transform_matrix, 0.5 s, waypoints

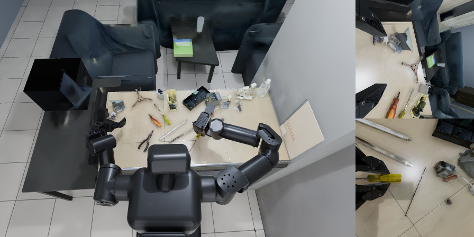R 403 -190 64, 15 -8 -99, -50 -87 0, 22. L 484 333 114, 78 -23 -59, -28 -96 0, 103. Camera -140 -28 1260, 47 -1 -88, 2 -100 2
right matrix: 0.855 -0.496 0.150 0.403 -0.489 -0.868 -0.085 -0.190 0.172 -0.001 -0.985 0.064; gripper: 0.022
left matrix: 0.564 -0.281 0.777 0.484 -0.168 -0.960 -0.226 0.333 0.809 -0.003 -0.588 0.114; gripper: 0.103

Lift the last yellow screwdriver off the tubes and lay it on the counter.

right matrix: 0.824 -0.550 0.138 0.403 -0.542 -0.835 -0.096 -0.202 0.168 0.004 -0.986 0.034; gripper: 0.000
